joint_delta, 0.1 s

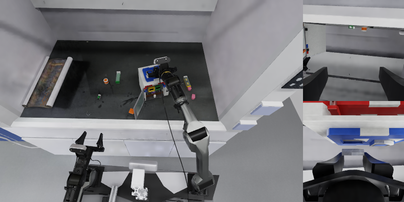R joints 26 122 -126 -6 38 8, 566 -48 218, 83 31 -47, -35 94 0, 37. L joints -4 0 3 -1 8 -3, 187 283 90, 99 -8 -7, 7 100 -7, 86. Camera -86 -37 940, 51 2 -86, 6 -100 1

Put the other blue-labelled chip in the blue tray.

R501487539491466508463
